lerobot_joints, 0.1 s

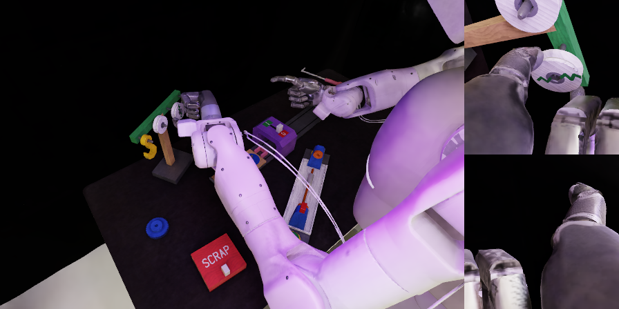R joints 63 -46 1 90 -5 -31 23, 547 -71 200, 46 87 17, -74 26 62, 94, tips -69 -40 198, -70 -149 198, -28 -77 100, -9 -79 93, 10 -87 83. L joints 22 -27 80 95 124 -14 14, 596 279 239, 90 40 -19, 44 -82 37, 43, tips -53 71 198, -53 127 200, -23 75 103, -3 77 97, 16 85 87. Camera 59 525 703, 52 -42 -75, -63 -78 -1
{"right_j1.pos": 62.6, "right_j2.pos": -46.0, "right_j3.pos": 0.9, "right_j4.pos": 89.7, "right_j5.pos": -5.1, "right_j6.pos": -30.8, "right_j7.pos": 23.0, "right_grip.pos": 100, "right_thumb_x.pos": -68.6, "right_thumb_y.pos": -40.3, "right_thumb_z.pos": 198.4, "right_index_x.pos": -70.3, "right_index_y.pos": -149.0, "right_index_z.pos": 197.9, "right_middle_x.pos": -27.7, "right_middle_y.pos": -76.6, "right_middle_z.pos": 99.7, "right_ring_x.pos": -8.9, "right_ring_y.pos": -79.3, "right_ring_z.pos": 93.3, "right_little_x.pos": 9.5, "right_little_y.pos": -86.8, "right_little_z.pos": 82.8, "left_j1.pos": 22.3, "left_j2.pos": -26.9, "left_j3.pos": 80.4, "left_j4.pos": 94.9, "left_j5.pos": 124.5, "left_j6.pos": -13.9, "left_j7.pos": 14.0, "left_grip.pos": 46, "left_thumb_x.pos": -52.7, "left_thumb_y.pos": 71.0, "left_thumb_z.pos": 198.2, "left_index_x.pos": -53.5, "left_index_y.pos": 126.9, "left_index_z.pos": 199.7, "left_middle_x.pos": -22.6, "left_middle_y.pos": 75.3, "left_middle_z.pos": 102.8, "left_ring_x.pos": -2.9, "left_ring_y.pos": 77.3, "left_ring_z.pos": 97.1, "left_little_x.pos": 15.6, "left_little_y.pos": 84.8, "left_little_z.pos": 87.2}

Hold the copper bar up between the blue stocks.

{"right_j1.pos": 62.6, "right_j2.pos": -46.0, "right_j3.pos": 0.9, "right_j4.pos": 89.7, "right_j5.pos": -5.1, "right_j6.pos": -30.8, "right_j7.pos": 23.0, "right_grip.pos": 100, "right_thumb_x.pos": -68.6, "right_thumb_y.pos": -40.3, "right_thumb_z.pos": 198.4, "right_index_x.pos": -70.3, "right_index_y.pos": -149.0, "right_index_z.pos": 197.9, "right_middle_x.pos": -27.7, "right_middle_y.pos": -76.6, "right_middle_z.pos": 99.7, "right_ring_x.pos": -8.9, "right_ring_y.pos": -79.3, "right_ring_z.pos": 93.3, "right_little_x.pos": 9.5, "right_little_y.pos": -86.9, "right_little_z.pos": 82.8, "left_j1.pos": 21.6, "left_j2.pos": -27.0, "left_j3.pos": 80.4, "left_j4.pos": 95.8, "left_j5.pos": 124.4, "left_j6.pos": -13.5, "left_j7.pos": 14.3, "left_grip.pos": 0, "left_thumb_x.pos": -52.7, "left_thumb_y.pos": 70.9, "left_thumb_z.pos": 198.2, "left_index_x.pos": -53.5, "left_index_y.pos": 126.8, "left_index_z.pos": 199.7, "left_middle_x.pos": -22.6, "left_middle_y.pos": 75.3, "left_middle_z.pos": 102.8, "left_ring_x.pos": -2.9, "left_ring_y.pos": 77.3, "left_ring_z.pos": 97.1, "left_little_x.pos": 15.6, "left_little_y.pos": 84.8, "left_little_z.pos": 87.2}
